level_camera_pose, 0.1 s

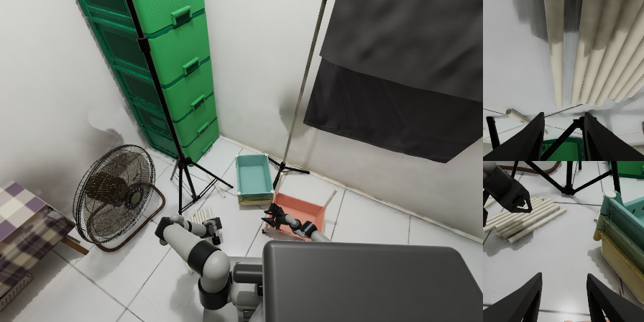R 128 1107 498, -81 47 37, 41 0 91, 39. L -177 1248 510, -17 87 46, -95 -2 -33, 35. Camera 1346, 0 78 62, 100 0 0
R532777375419547537541500591039 L456812377483587546405498467035

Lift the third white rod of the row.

R531776374419547536540499592040 L457813379484587546405499468034
